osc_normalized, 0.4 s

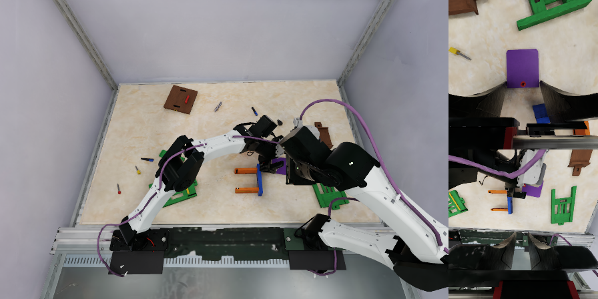R 150 -205 227, 49 5 -87, 2 -100 -5, 26. L 289 -202 24, -14 -73 -67, -99 16 3, 77. Camera -108 -19 862, 48 3 -88, 0 -100 -3

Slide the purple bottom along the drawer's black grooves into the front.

[0.000, 0.000, 0.000, 0.000, 0.000, 0.000, 0.39, 0.002, -0.003, 0.003, 0.006, -0.009, -0.011, -0.49]
